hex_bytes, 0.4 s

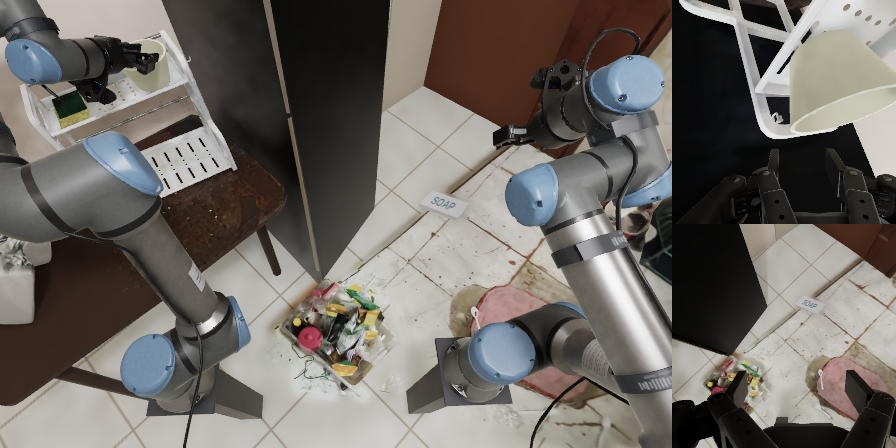R 369 634 544, -2 89 45, 100 1 2, 87. L -475 622 838, 25 54 80, -87 -23 43, 45. Camera 1048, -2 87 49, 100 2 0

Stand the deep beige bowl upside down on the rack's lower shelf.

80080080080080080000D8797DC9598318217C07CA
